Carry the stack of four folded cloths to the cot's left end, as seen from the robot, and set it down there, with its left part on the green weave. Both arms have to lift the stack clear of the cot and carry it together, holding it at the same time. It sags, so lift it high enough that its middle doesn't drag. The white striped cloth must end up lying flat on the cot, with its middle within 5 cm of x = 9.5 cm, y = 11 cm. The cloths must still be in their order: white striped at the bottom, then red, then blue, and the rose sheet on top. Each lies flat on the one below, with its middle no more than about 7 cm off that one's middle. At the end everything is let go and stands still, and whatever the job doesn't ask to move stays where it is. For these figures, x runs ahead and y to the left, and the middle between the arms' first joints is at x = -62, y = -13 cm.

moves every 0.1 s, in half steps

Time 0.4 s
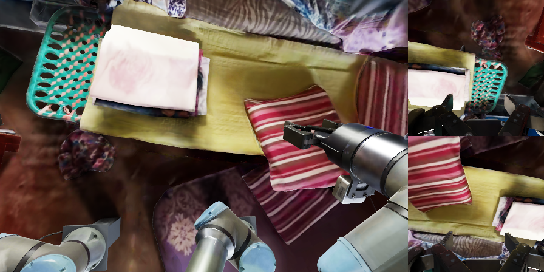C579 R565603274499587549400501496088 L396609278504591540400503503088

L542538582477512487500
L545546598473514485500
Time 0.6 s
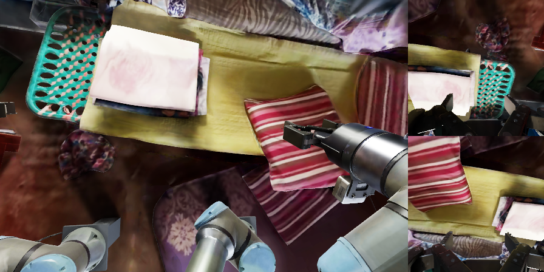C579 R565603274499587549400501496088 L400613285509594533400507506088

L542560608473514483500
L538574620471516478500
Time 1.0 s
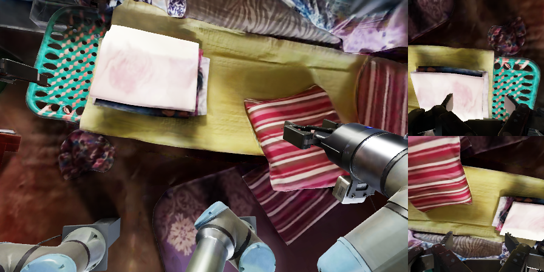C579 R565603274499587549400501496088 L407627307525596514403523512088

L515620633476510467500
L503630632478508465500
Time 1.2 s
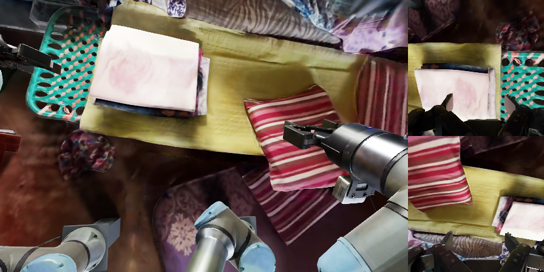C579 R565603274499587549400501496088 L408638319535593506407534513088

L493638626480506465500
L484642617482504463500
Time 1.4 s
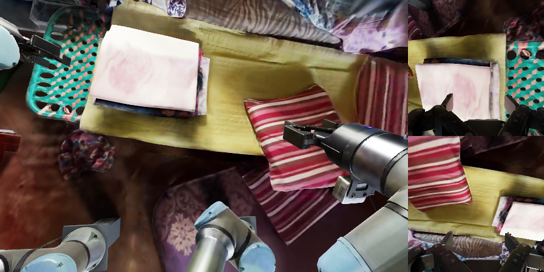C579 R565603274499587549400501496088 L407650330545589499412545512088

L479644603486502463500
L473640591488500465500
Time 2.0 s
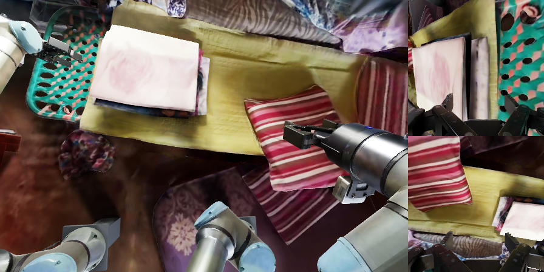C579 R565603274499587549400501496088 L400684349568573493427568507088

L487546519499498490500
L493520510
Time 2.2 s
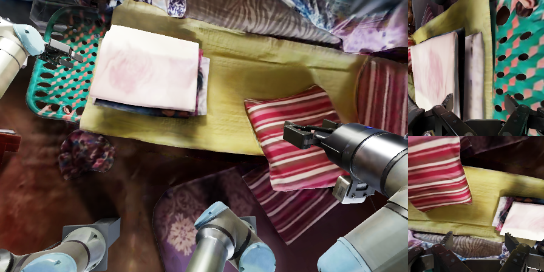C579 R565603274499587549400501496088 L399688351570571493429570506088

L498504502
hold
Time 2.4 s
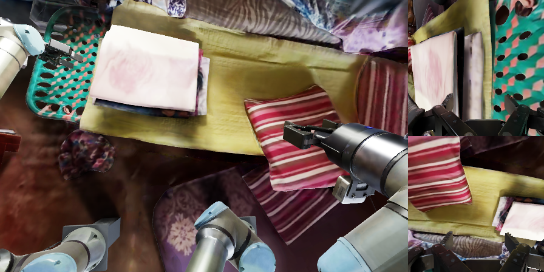C579 R565603274499587549400501496088 L399688351570571493429571506088

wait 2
R502502506
R503510522498498506500
R506522546495496514500
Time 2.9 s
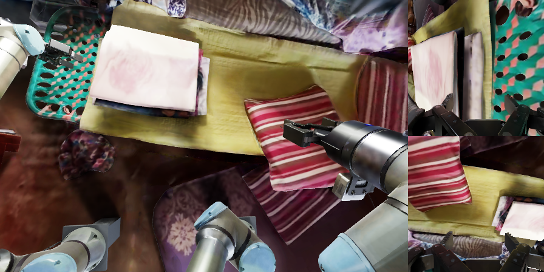C579 R565604276497588548400499496088 L399688351570571493429571506088

R506538572493494522500
R507554594493494526500
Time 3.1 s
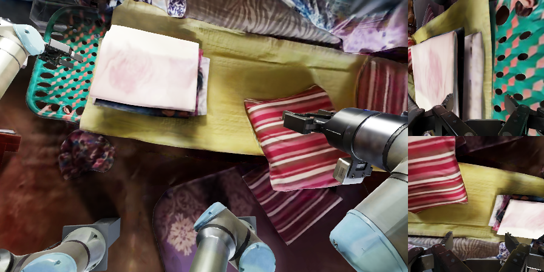C579 R566608283490588546401492494088 L399688351570571493429571506088

R502572612488494531500
R495590626486494535500
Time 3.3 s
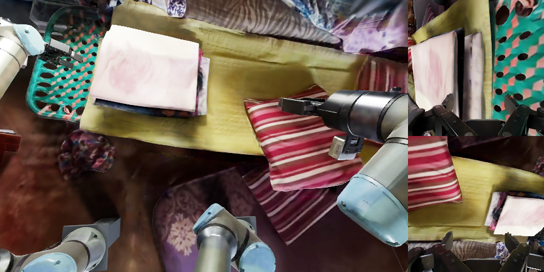C579 R566615293480588542402481493088 L399688351570571493429571506088

R485610633482492537500
R475632637482492539500
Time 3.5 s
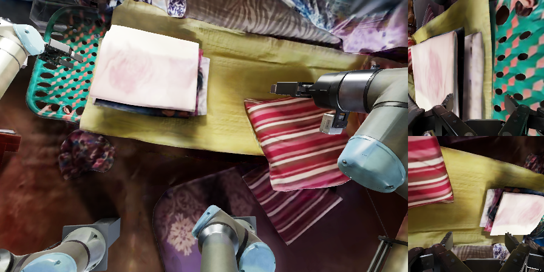C579 R565625306469588537405470492088 L399688351570571493429571506088

R463650634478494539500
R449664626478496539500
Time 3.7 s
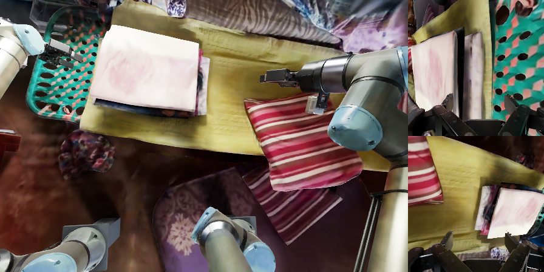C579 R561639318457585530410457493088 L399688351570571493429571506088

R436674613474496537500
R429680596474496535500
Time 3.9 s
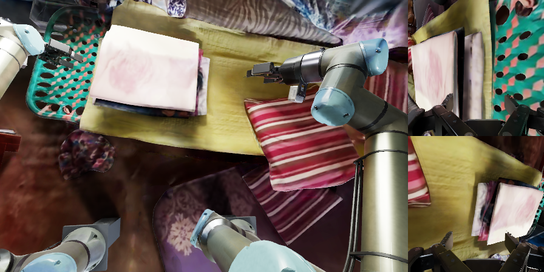C579 R555655327447582523415447495088 L399688351570571493429571506088

R424678580474496533500
R423670562476498529500
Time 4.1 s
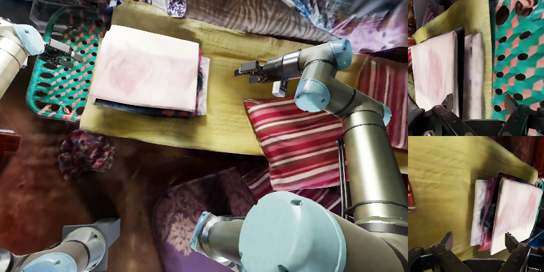C579 R549671334439578516421438499088 L399688351570571493429571506088

R426654544479498525500
R434630529481500519500
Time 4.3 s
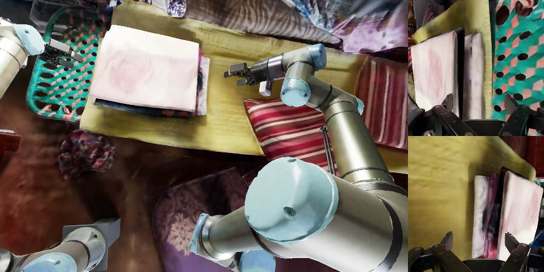C579 R542684338433574511426433503088 L399688351570571493429571506088

R449600517485500513500
R467560510492500508500
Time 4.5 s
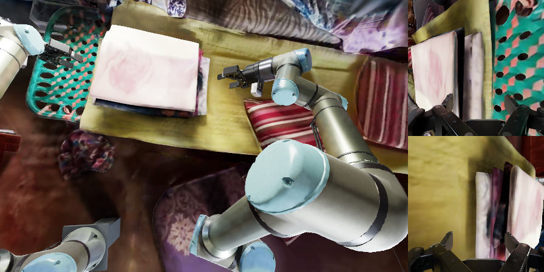C579 R538693339431572507429430506088 L399688351570571493429571506088

R486528505
R498506502
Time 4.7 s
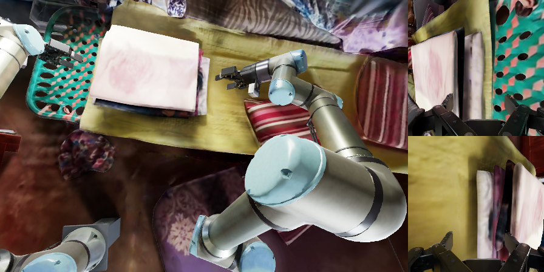C579 R536695340430571507429430507088 L399688351570571493429571506088

hold
hold
hold
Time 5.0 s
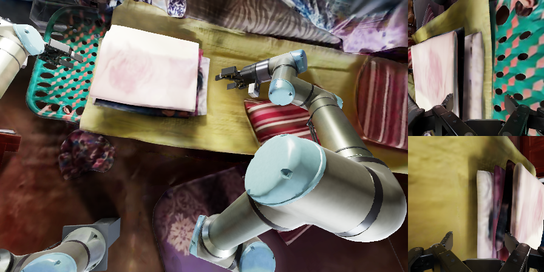C579 R536695340430571507429430506088 L399688351570571493429571506088

R492508504500500500460 L508510500500500500460
R484516505500500500460 L516520501500500500460
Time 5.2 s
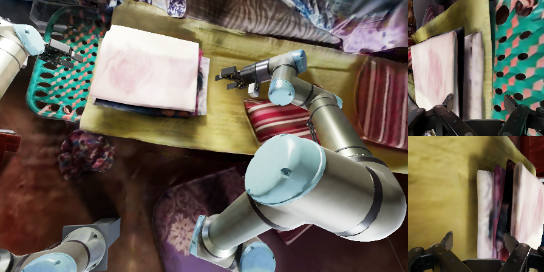C579 R536695340430571507429430506080 L399688351570571494429571506078

R476522505500500500460 L524528501500500500460
R476522503500500500460 L524530501500500500460
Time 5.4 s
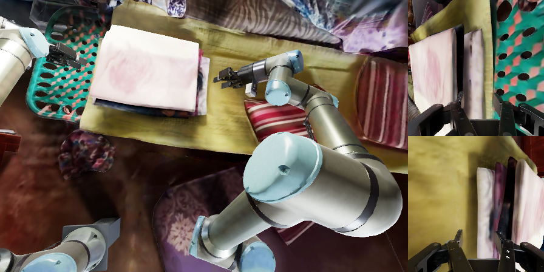C579 R534697341430571507429430506052 L401690352570571494429570507050

R478520501500500500463 L520526501500500500466
R480518501498500502473 L518526499498500500473
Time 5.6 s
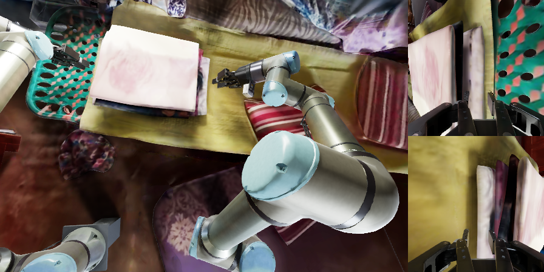C579 R532699341430571507429430506029 L403692352570571494429570507028

R482518501498500502483 L518524499498500500485
R484516503 L518524499
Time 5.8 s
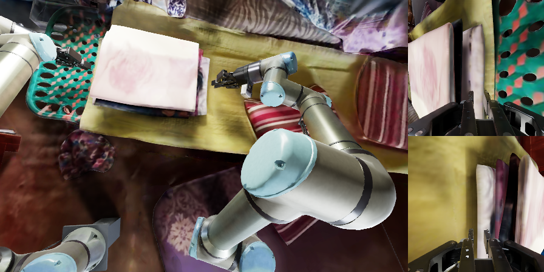C579 R531700341429571506430429507020 L404694352570571494429570506020

R486514503 L516522501
R486512501 L514520499
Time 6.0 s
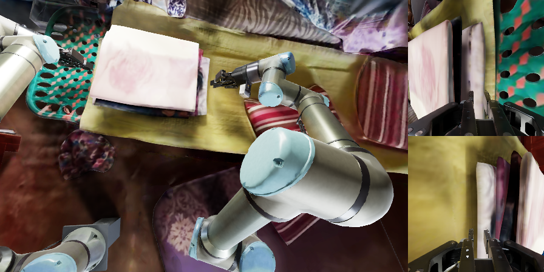C579 R530701341430571507430429507020 L406695352570571494429570507020

R486512501 L512518499
R488512501 L512518499
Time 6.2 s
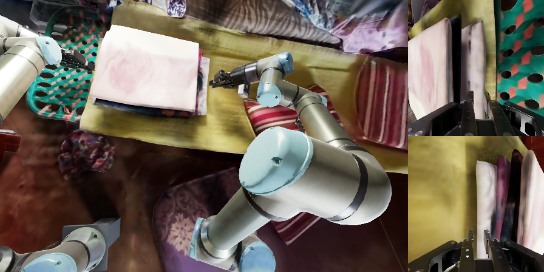C579 R529702342430571507430429507020 L407696352570571494429570507020

R488512501 L510518501
R490510499 L510516499
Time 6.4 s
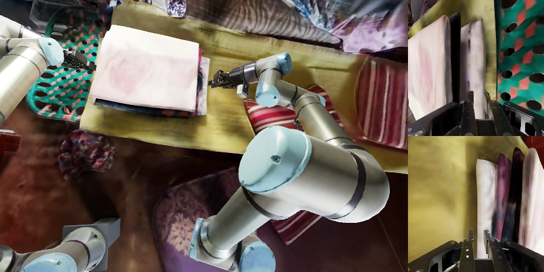C579 R528703342430571507430429507020 L407697352570571494429570507020

R490508499 L508514498
R492508500 L508512496
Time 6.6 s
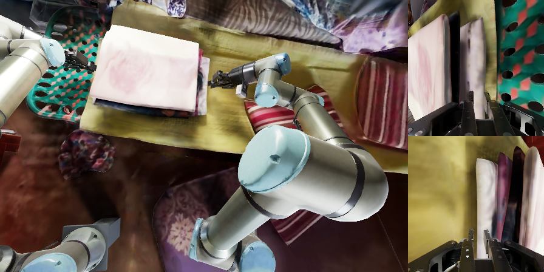C579 R527703342430571507430429507020 L408698352570571494429570506020

R492508500 L508512498
R492508500 L508512496
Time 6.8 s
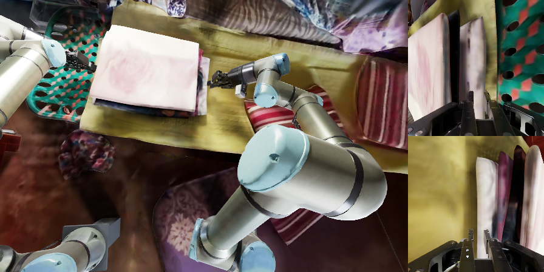C579 R527704342430571507430429507020 L409698352570571494429570506020

R492508498 L508512498
R494508498 L506512498
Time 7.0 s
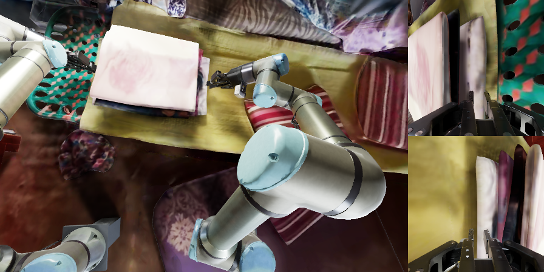C579 R526704342430571507430429507020 L409699352570571494429570506020

R494506498 L506510498
R494506500 L506510498
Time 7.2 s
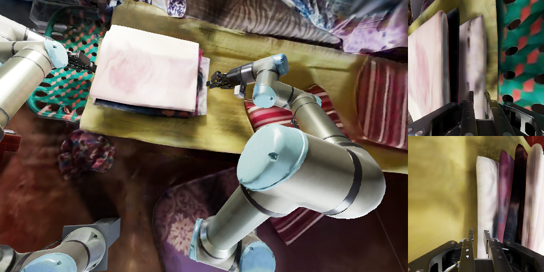C579 R526705342430571507430429507020 L409699352570571494429570506020

R494506500 L506510496
R494506500 L506510498
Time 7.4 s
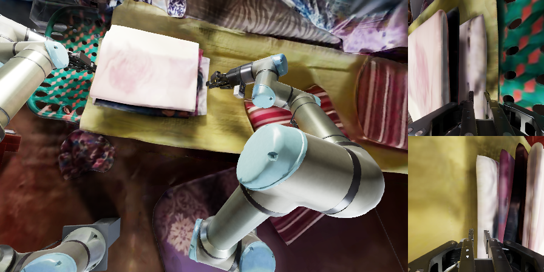C579 R525705342430571506430429507020 L410700352570571494429570506020

R494506500 L506510496
R494506498 L506510498
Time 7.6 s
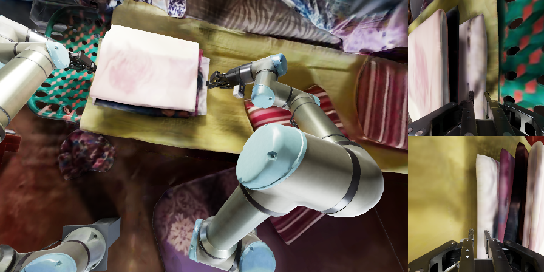C579 R525706342430571507430429507020 L410700352570571494429570506020

R494506498 L506510498
R494506498 L506510498
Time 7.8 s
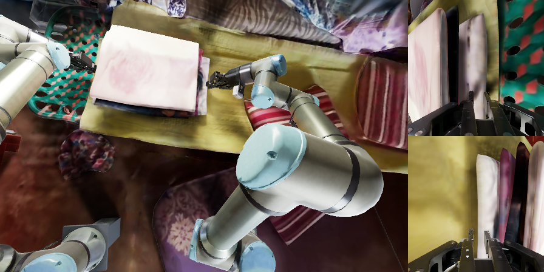C579 R525706342430571507430429507020 L411700352570571494429570506020

R494506500 L506510498
R494506500 L504508496
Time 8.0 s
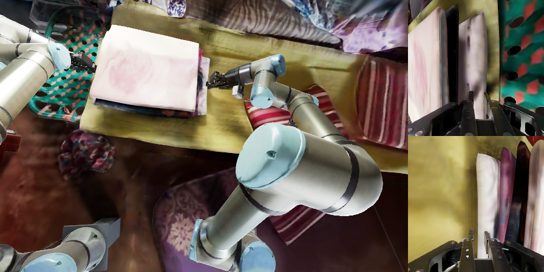C579 R524706342430571507430429507020 L411701352570571494429570506020

R496504498 L504508498
R496502498 L504506498
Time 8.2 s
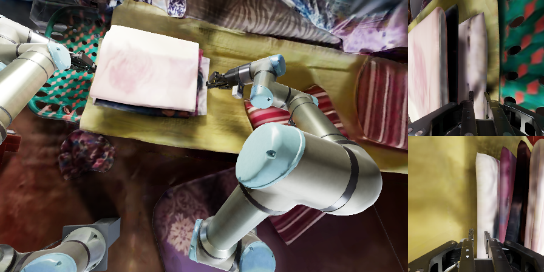C579 R524706342430571507430429507020 L411701352570571494429571506020

L504506498
L502506498
L502506498
L502506498
L502506498
L502506498
L502504498
R498500498 L500504498
L500504498
R498500498500498500481 L500504498500500500480
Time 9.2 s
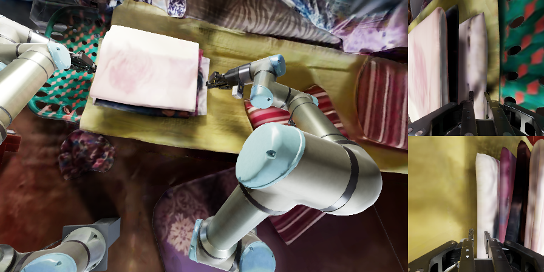C579 R524706342430571507430429507020 L411701352570571494429571506020

R498500498500498500481 L500504498500500500480
R500500498500498500481 L500504498500500500482
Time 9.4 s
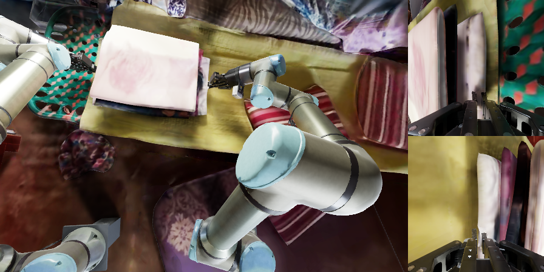C579 R524707342430571506429429506009 L411701352570571494429570506010

R498500500500500500492 L502502498498500500491
R498500500500500500492 L502502498498500500491
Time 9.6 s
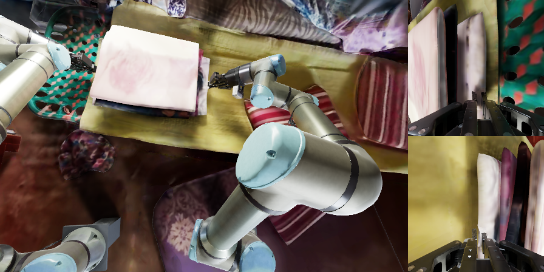C579 R524706342430571506429429506009 L411701352570571494429570506010

R498500500500500500492 L502502498498500500491
hold
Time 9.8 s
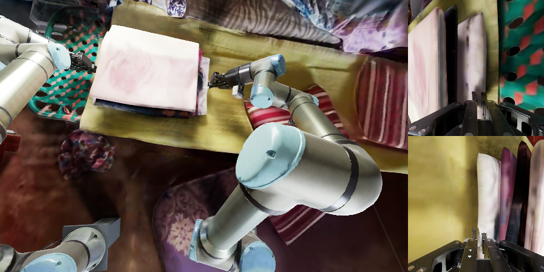C579 R525706342430571506429429506009 L411701352570571494429570506010

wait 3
R498488500498500494492 L504490500500500506491
R500476500499500486492 L504478500501500512491
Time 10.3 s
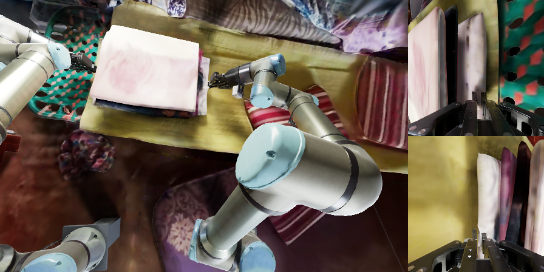C579 R525706342431572506428431507009 L411700352569572494428569506010

R496452502499500474492 L506454498503500524491
R492440502500500468492 L508442498504500532491
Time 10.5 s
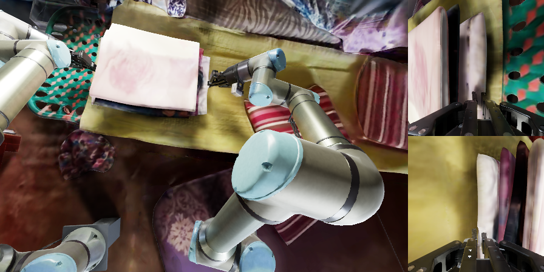C579 R524702342437578505423437507009 L411696352563577494423563507010

R488438503498500470492 L510442499502500532491
R488448501497500474492 L512452499503500526491
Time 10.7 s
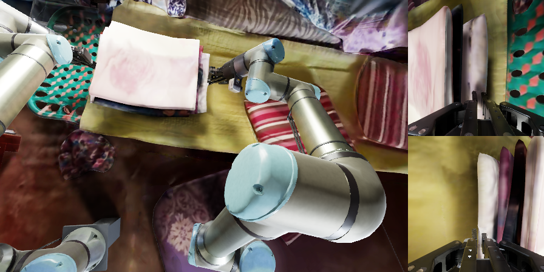C579 R523697342445583505417445507009 L412691352555583495417555507010

R488456501499500478492 L512458499501500522491
R488456501499500478492 L512456499503500522491
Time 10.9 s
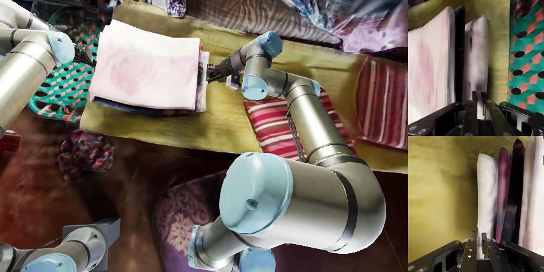C579 R522693342451587504413451508009 L413687352549587496413549507010

R486440503499500486492 L500442500501500514491
R482424505500500494492 L490426503502500506491
